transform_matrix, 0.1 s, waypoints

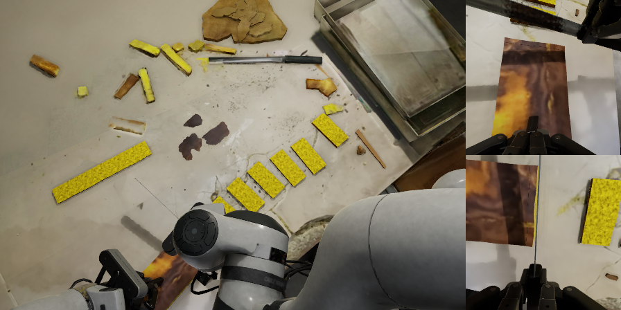R 256 68 83, -13 -1 -99, 24 -97 -2, 17. L 314 222 61, -15 -52 -84, -95 -15 26, 1. Camera 233 58 943, 24 -19 -95, -61 -79 0
right matrix: 0.961 0.242 -0.131 0.256 0.243 -0.970 -0.011 0.068 -0.129 -0.022 -0.991 0.083; gripper: 0.017
left matrix: 0.259 -0.955 -0.146 0.314 -0.839 -0.148 -0.523 0.222 0.478 0.258 -0.840 0.061; gripper: 0.001

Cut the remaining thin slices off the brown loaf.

right matrix: 0.963 0.233 -0.134 0.258 0.232 -0.972 -0.021 0.082 -0.136 -0.011 -0.991 0.067; gripper: 0.000
left matrix: 0.251 -0.959 -0.130 0.310 -0.840 -0.149 -0.521 0.221 0.481 0.240 -0.843 0.059; gripper: 0.000
